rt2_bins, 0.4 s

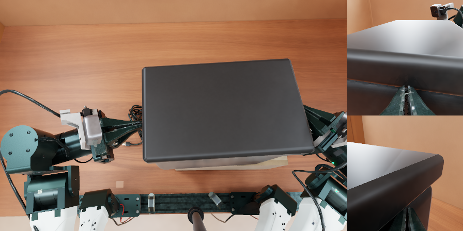R 212 -225 368, 77 64 6, 64 -77 0, 0. L 175 102 376, 28 -96 1, -96 -28 -3, 0. Camera 57 25 785, 32 1 -95, -2 -100 -2

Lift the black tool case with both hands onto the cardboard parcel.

0 128 128 128 129 129 126 255 126 128 129 128 128 128 255
